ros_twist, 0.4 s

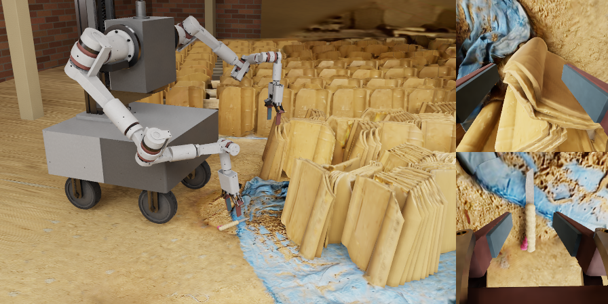R 428 -72 71, 10 16 -98, 85 -52 0, 54. L 462 407 330, -4 0 -100, -70 71 2, 78. Camera 990 -1674 955, -32 88 -34, 94 34 0

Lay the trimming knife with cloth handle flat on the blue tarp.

right_twist: {linear: {x: -0.028, y: -0.020, z: -0.057}, angular: {x: -0.03, y: 0.01, z: -0.03}}
right_gripper: {position: 0.051}
left_twist: {linear: {x: 0.000, y: 0.000, z: 0.000}, angular: {x: 0.00, y: 0.00, z: 0.00}}
left_gripper: {position: 0.078}
